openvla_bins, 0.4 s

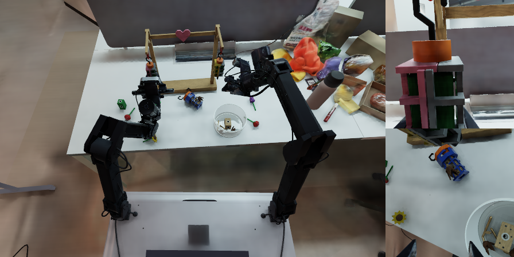R 142 -151 809, -56 12 82, 82 14 55, 43. L -170 -224 854, -7 -96 25, 100 -7 3, 38. Camera 865, -1 -48 -87

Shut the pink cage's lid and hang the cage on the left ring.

128 128 128 128 128 128 128 128 129 129 128 128 128 164
